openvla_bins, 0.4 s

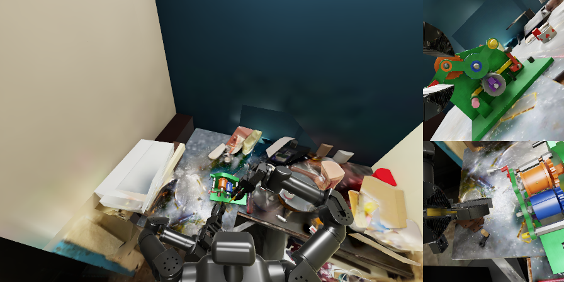R 130 318 946, -49 72 49, 80 60 -9, 10. L 57 406 1062, 32 -51 80, -70 44 56, 40. Camera 1192, 0 -70 -71

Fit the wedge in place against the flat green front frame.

132 133 142 136 134 108 0 128 128 128 128 128 128 98
